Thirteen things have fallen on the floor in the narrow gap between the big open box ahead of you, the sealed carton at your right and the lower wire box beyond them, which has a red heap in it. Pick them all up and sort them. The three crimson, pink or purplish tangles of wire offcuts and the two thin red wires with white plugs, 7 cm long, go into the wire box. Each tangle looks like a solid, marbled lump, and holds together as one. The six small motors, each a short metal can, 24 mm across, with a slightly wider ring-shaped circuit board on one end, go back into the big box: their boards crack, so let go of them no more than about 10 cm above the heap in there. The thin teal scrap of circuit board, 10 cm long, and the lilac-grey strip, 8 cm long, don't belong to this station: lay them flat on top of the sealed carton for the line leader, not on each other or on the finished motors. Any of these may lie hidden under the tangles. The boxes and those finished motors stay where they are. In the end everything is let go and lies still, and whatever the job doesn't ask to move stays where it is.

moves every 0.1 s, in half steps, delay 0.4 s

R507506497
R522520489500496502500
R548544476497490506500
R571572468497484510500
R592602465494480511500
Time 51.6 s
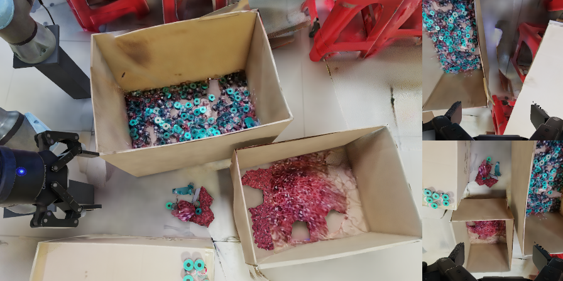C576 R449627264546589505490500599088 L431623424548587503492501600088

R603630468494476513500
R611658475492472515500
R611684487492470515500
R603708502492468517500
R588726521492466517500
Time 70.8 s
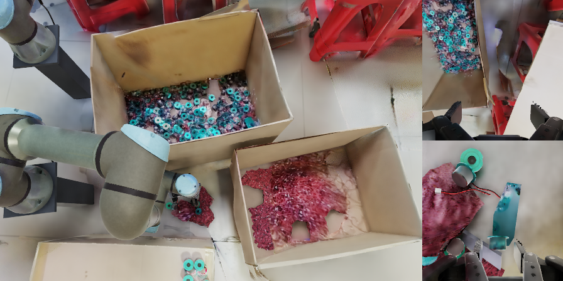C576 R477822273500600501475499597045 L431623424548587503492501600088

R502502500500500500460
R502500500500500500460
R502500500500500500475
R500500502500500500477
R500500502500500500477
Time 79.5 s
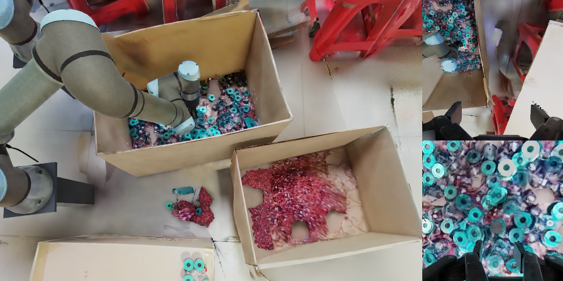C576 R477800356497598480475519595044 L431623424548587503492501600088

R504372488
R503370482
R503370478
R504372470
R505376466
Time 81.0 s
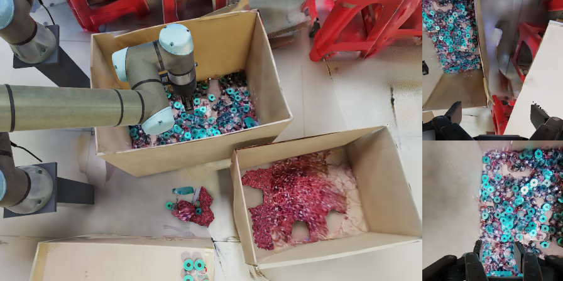C576 R480720335502599486477514596044 L431623424548587503492501600088

R515422397509500491500
R515424397507500493500
R517426397507500493500
R517426397507502493500
R512450433505500495500
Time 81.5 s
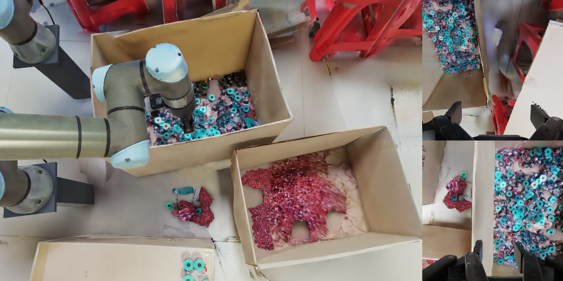C576 R483701314509599493479508597044 L431623424548587503492501600088

R504476470
hold
hold
hold
R505508497
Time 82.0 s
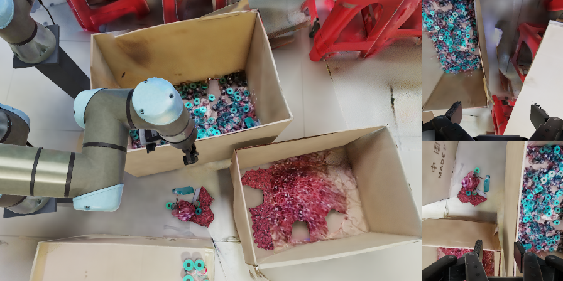C576 R486687294513599498480504598044 L431623424548587503492501600088

R517534492500502502500
R533576482
R546620472499502504500
R550656463499502504500
R546690458501502506500
R535716454501504508500
R517736452501502508500
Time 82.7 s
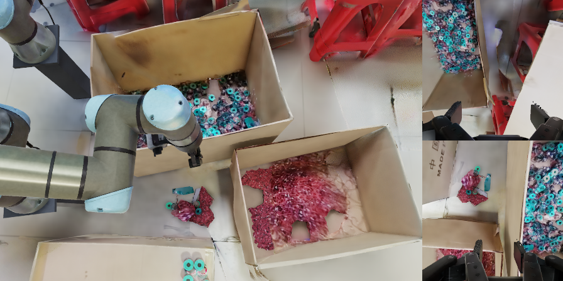C576 R490695292513599498480504598044 L431623424548587503492501600088

R495746453501502508500
R470750453501502506500
R447744460501504506500
R426730467501504508500
R411712473503504508500
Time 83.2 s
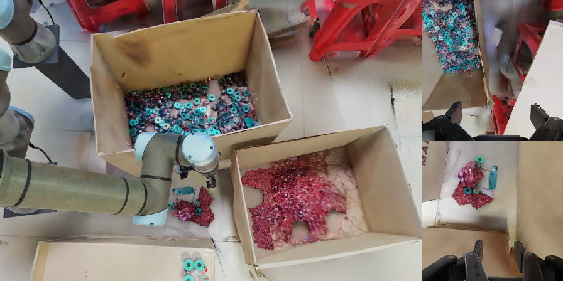C576 R498740283508600498482503598044 L431623424548587503492501600088

R406686481503502507500
R405658489501502504500
R414624494501502504500
R430590496
R456554498
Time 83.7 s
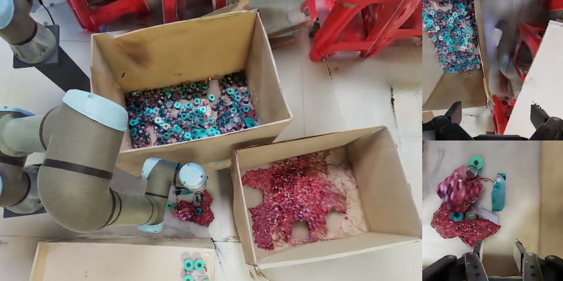C576 R484792275503600499484501599044 L431623424548587503492501600088

R480524501
R494506501
hold
hold
hold
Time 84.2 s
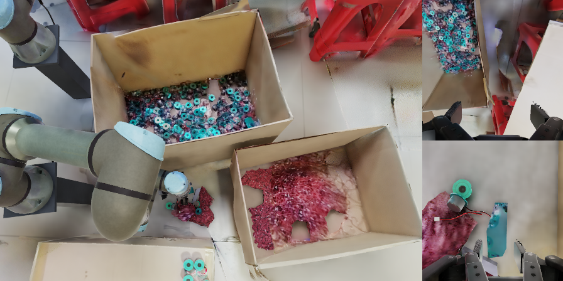C576 R469815274501600500485500599044 L431623424548587503492501600088

hold
R498510500
R498518498
R498522498
R498518498
R498518500
R500516500
R500514498
R500512498
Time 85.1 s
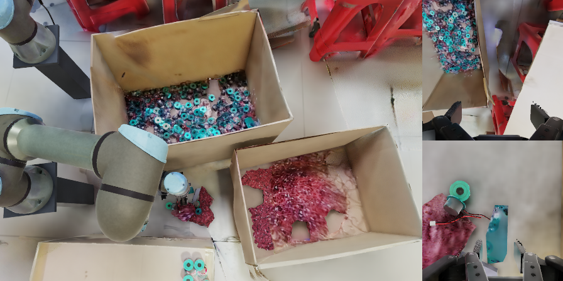C576 R468818274500600500485500599044 L431623424548587503492501600088

R500512500
R500512500
R500510500
R500508500
R500508500
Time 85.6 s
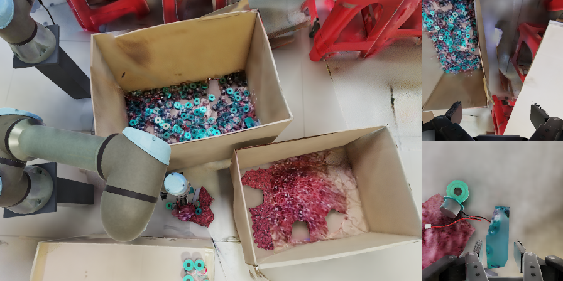C576 R468821273500600500485500599044 L431623424548587503492501600088

R500508500
R500508500
R502506500
R500506500
R500506500
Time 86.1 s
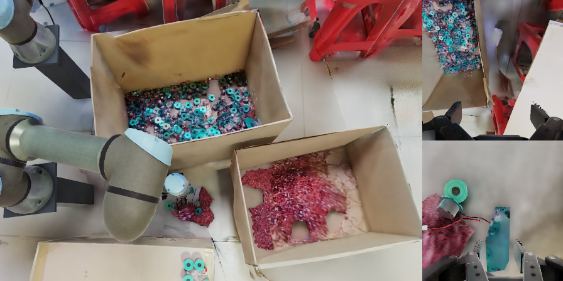C576 R468823273500600500485500599044 L431623424548587503492501600088

R500506500
R502506500
R500506500
R500506500
R500506500
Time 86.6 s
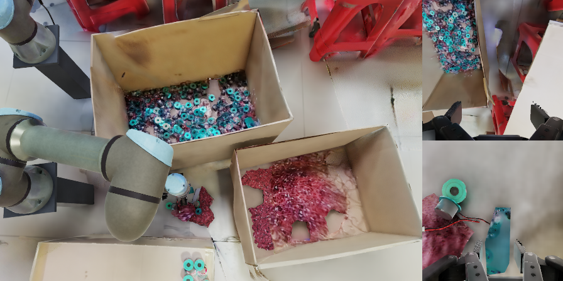C576 R468824274500600500485500599044 L431623424548587503492501600088

R502506500
R500506500
hold
hold
hold
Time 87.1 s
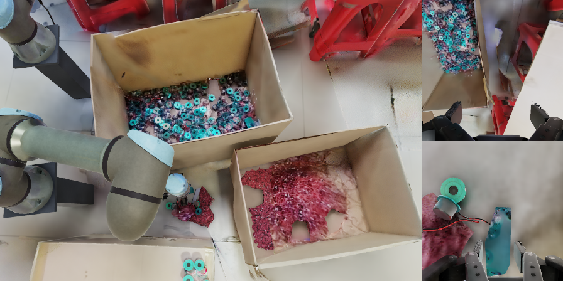C576 R468825273500600500485500599044 L431623424548587503492501600088

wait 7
R500502500
hold
hold
hold
hold
hold
R500502500
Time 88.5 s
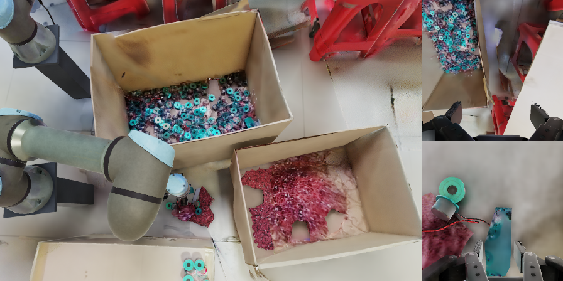C576 R468826273500600500485500599044 L431623424548587503492501600088

hold
hold
hold
hold
hold
R500502500
R500504500
hold
hold
hold
hold
hold
R500502500
hold
hold
hold
hold
hold
R500502500
hold
hold
hold
hold
R500500500
R500498500
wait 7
R500496500
hold
hold
hold
hold
hold
hold
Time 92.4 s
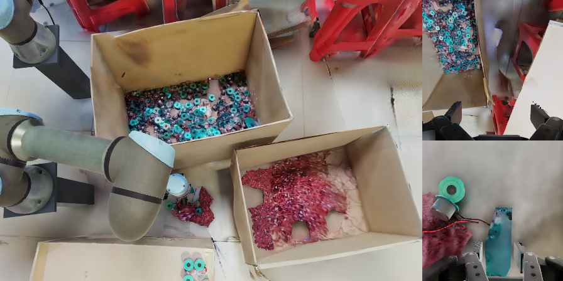C576 R468827273500600500485500599044 L431623424548587503492501600088

hold
R500502500
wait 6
R500500500500500502487
R500500500500500502487
R500500500500500500488
R498494500
R502498498
R498494498
R502498498
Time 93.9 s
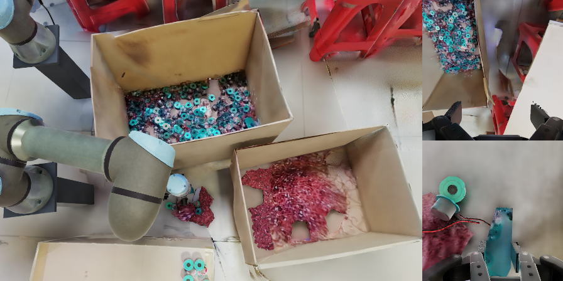C576 R468827273500600500485500599035 L431623424548587503492501600088

R502498498
R502498498
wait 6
R502490500
R502480500
R500472500500500502466
R498472502
R498482502
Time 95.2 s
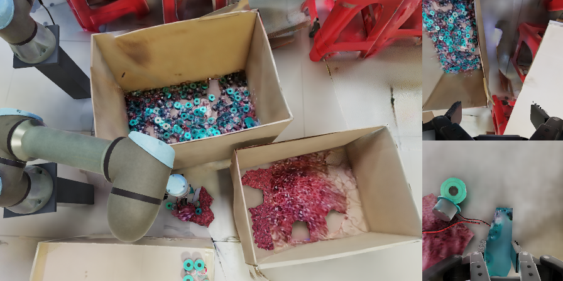C576 R468826273500600500485500599035 L431623424548587503492501600088

R500494502
hold
hold
hold
hold
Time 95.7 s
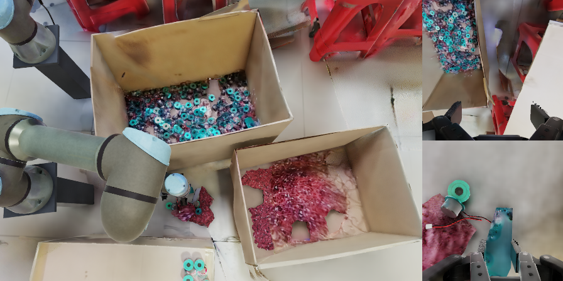C576 R468821273500600500485500599035 L431623424548587503492501600088

R498476502
R498452500
R500410500
R504392499
R506378499
R508380497
R508382497
R508384497
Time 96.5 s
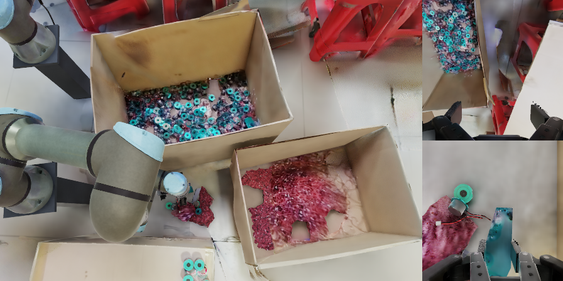C576 R468811273499600500485500599035 L431623424548587503492501600088

R509386495
R509386493
R510384489
R510384485
R509382479
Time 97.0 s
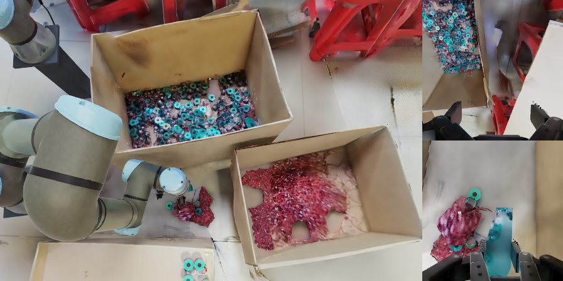C576 R469785273499600500485500599035 L431623424548587503492501600088

R508382475
R497382463
R488384456
R472392443
R458398438
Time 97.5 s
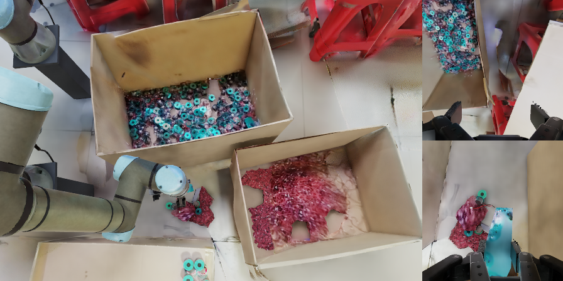C576 R471759270499600500485500599035 L431623424548587503492501600088

R443410431
R435414432
R427422433
R422422434
R418426436
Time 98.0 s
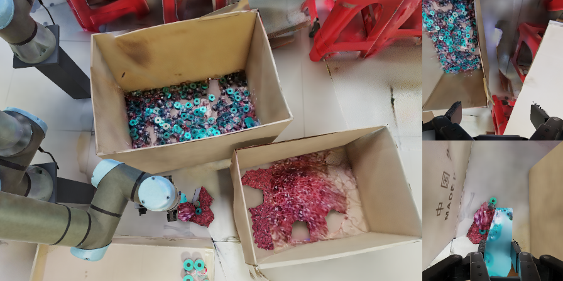C576 R466734259499600500485500599035 L431623424548587503492501600088

R418426436
R447454460
R478480483
hold
hold
